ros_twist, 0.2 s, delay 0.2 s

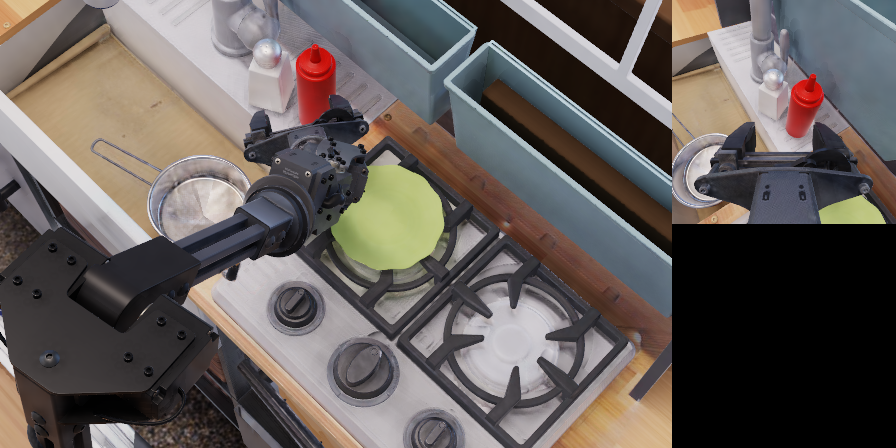R 344 173 71, 42 64 -65, 86 -51 6, 55. Camera 41 -189 841, 30 32 -90, 73 -69 0

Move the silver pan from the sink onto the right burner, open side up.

twist: {linear: {x: -0.080, y: 0.070, z: -0.066}, angular: {x: -0.59, y: -0.04, z: 1.26}}
gripper: {position: 0.056}
